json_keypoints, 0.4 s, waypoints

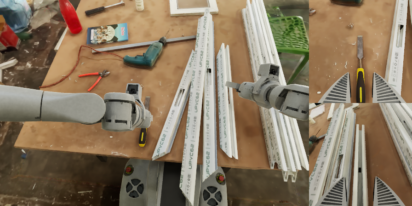R 672 -231 90, 65 23 -72, -2 -95 -32, 63. L 491 134 103, 41 -1 -91, 0 -100 1, 50. Camera 122 9 833, 51 10 -85, 10 -99 -6
{"right": {"points": [594.0, -258.9, 177.1, 672.6, -191.7, 103.6, 671.2, -270.1, 77.1]}, "left": {"points": [441.5, 135.4, 212.7, 491.2, 99.3, 103.9, 490.8, 169.1, 102.9]}}

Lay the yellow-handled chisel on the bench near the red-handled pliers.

{"right": {"points": [598.2, -257.6, 174.5, 677.2, -190.7, 101.0, 675.9, -268.9, 74.7]}, "left": {"points": [439.4, 134.6, 201.0, 490.1, 98.4, 92.6, 489.8, 168.4, 91.6]}}
